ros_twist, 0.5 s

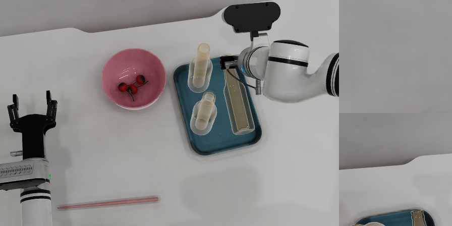R 504 -160 135, 45 -1 -90, -5 -100 -2, 34. L 497 286 126, 100 -3 -7, -4 -100 -6, 62. Camera 120 57 1033, 31 -6 -95, -18 -98 0

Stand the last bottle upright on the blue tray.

right_twist: {linear: {x: 0.013, y: -0.006, z: -0.106}, angular: {x: 0.07, y: -0.21, z: 0.04}}
right_gripper: {position: 0.035}
left_twist: {linear: {x: 0.000, y: 0.000, z: 0.000}, angular: {x: 0.00, y: 0.00, z: 0.00}}
left_gripper: {position: 0.062}
